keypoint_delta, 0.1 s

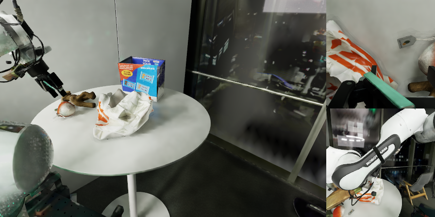R -444 316 732, 42 90 12, -80 31 51, 77. Camera 460, 2 44 90, 100 -4 0

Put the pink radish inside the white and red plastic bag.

R476502527508497497490504505
